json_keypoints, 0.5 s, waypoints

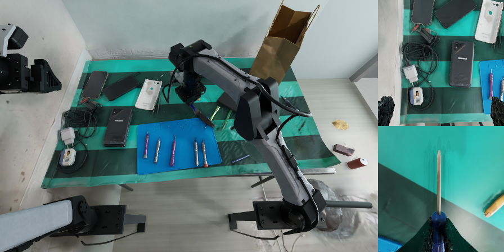R 420 -7 29, 4 4 -100, 55 -84 -1, 12. L 273 352 300, 44 -2 -90, 2 -100 3, 93. Camera -5 14 609, 48 -3 -88, -3 -100 1
{"right": {"points": [415.1, -11.9, 149.2, 411.8, 5.8, 29.5, 429.2, -20.7, 29.3]}, "left": {"points": [219.4, 355.3, 407.9, 273.7, 295.9, 302.4, 271.9, 409.1, 298.6]}}

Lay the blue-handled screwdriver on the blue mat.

{"right": {"points": [414.4, -12.4, 175.0, 420.1, 4.8, 56.0, 431.1, -11.9, 55.8]}, "left": {"points": [219.3, 355.2, 408.0, 273.8, 295.6, 302.6, 271.9, 409.4, 298.8]}}
